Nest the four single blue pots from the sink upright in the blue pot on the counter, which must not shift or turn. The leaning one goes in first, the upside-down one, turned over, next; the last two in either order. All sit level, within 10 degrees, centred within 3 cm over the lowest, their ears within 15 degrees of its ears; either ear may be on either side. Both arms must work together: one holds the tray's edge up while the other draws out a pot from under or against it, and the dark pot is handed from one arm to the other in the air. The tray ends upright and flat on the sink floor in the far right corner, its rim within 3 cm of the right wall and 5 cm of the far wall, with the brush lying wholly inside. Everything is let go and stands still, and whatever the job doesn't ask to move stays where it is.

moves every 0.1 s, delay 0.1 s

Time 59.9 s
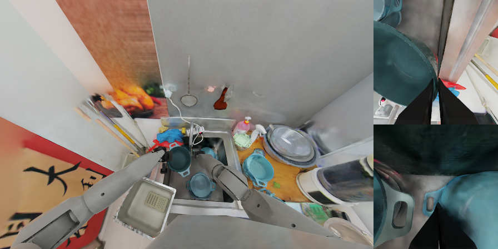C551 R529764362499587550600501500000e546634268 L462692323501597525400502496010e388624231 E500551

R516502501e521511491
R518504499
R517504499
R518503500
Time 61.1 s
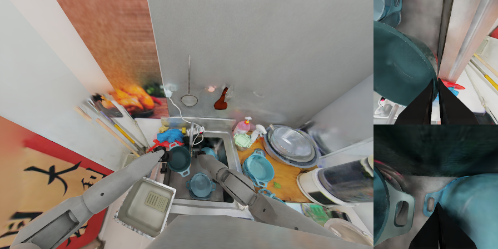C551 R530763363497586551600503501000e553637264 L462692323501597525400502496010e388623231 E500551

R516504499499502497500
R516504499500501497500e503499503
R515504499
R514504499e502499503 B500501495
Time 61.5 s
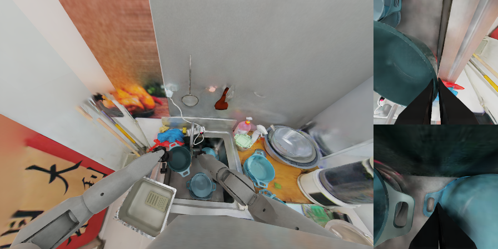C551 R531764363498586551600502501000e553637264 L462692323501597525400502496010e388623231 E500551

R513504499e502499504
R514504499500502497500e502498504
R515504499499502497500e502498504
R515504500499501497500
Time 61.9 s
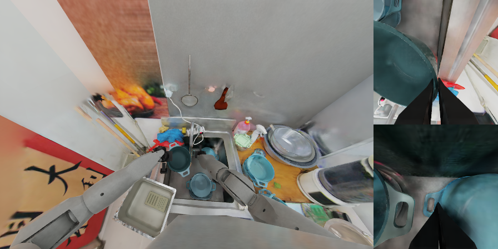C551 R530763363498586551600503501000e553637264 L462692323501597525400502496010e388623231 E500551

R514504500
R514504499
R513504499
R513504499
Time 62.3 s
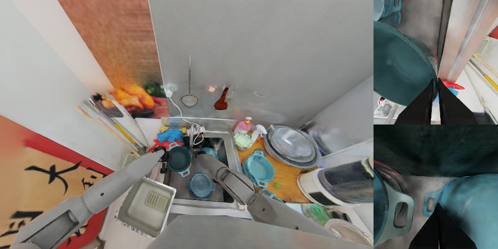C551 R531763363498586550600502501000e553637265 L462692323501597525400502496010e388623231 E500551

R513504499
R513504499
R514501499
R514499499
R514496498
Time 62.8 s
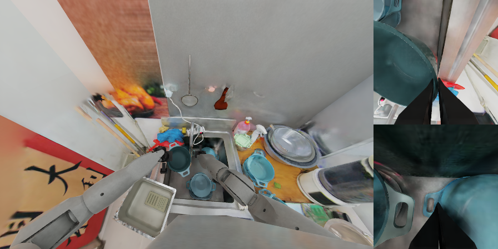C551 R531763363498586551600502501000e554638264 L462692323501597525400502496010e388623231 E500551

R515495498
R515494499
R514494499
R514493500
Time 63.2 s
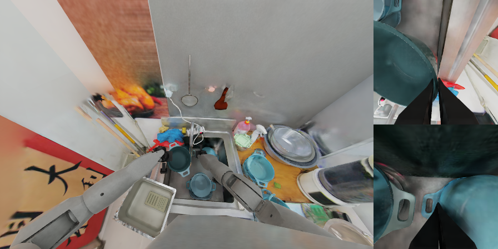C551 R532760362498586551600502501000e562641259 L462692323501597525400502496010e388623231 E500551

R514493500
R515493499
R514493498
R514494498
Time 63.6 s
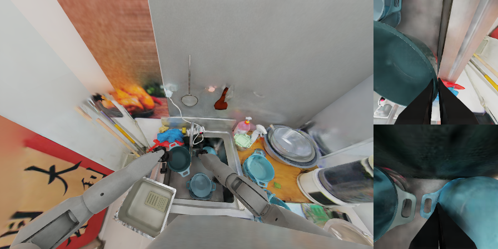C551 R533755363498586551600502501000e567643255 L462692323501597525400502496010e388623231 E500551

R514495497
R514495497
R514495498
R513496498500502498514
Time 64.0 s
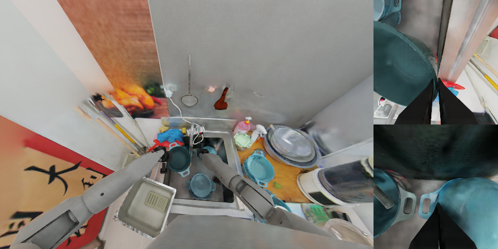C551 R534752362498586551600502501000e572644253 L462692323501597525400502496009e388623231 E500551

R512496498500502498507
R510498497499502498511
R510500496499501498505
R508500496499501498514
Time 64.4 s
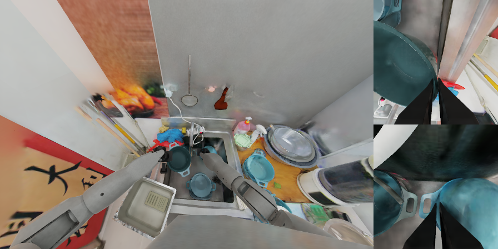C551 R535748363498586552600502501008e574645251 L462692323501597525400502496009e388623231 E500551

R507500496499501498510
R507500496499502498515
R507500497499502498511
R507500497499501498515
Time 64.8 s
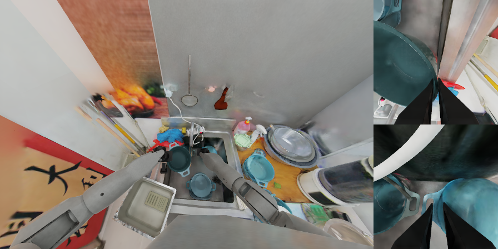C551 R534746363498586552600502501023e575645250 L462692323501597525400502496009e388623231 E500551

R507501497499501498511
R507500497499501498515
R507501496499501498511
R507501496499501498515
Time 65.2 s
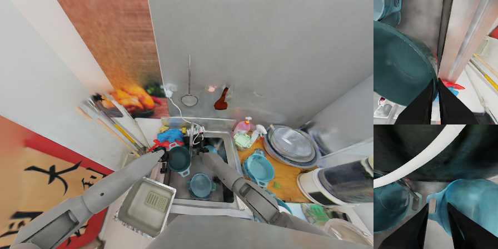C551 R533744363498586552600502501041e576645250 L462692323501597525400502496009e388623231 E500551

R507501496499502498511
R507501496499502497515
R507501496499501498511
R508501495498501497512
